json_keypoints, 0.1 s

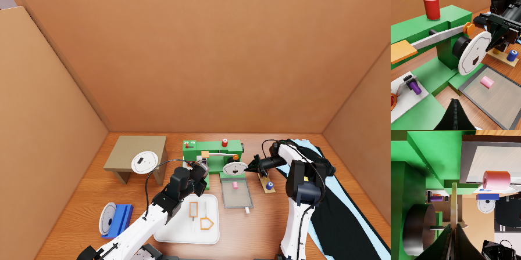R 401 -180 115, -2 86 -50, -100 -3 -1, 5. L 308 40 216, 66 -62 -42, -68 -73 0, 0. Camera -41 52 863, 70 5 -71, 3 -100 -3
{"right": {"points": [403.8, -284.1, 175.1, 413.6, -180.0, 114.8, 388.6, -180.8, 114.6]}, "left": {"points": [228.2, 114.2, 266.8, 300.7, 32.5, 216.1, 314.4, 47.1, 216.0]}}

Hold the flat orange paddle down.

{"right": {"points": [405.0, -284.2, 172.2, 412.0, -180.3, 111.7, 392.0, -180.9, 111.7]}, "left": {"points": [228.0, 113.9, 266.7, 300.5, 32.3, 216.0, 314.2, 46.9, 216.0]}}
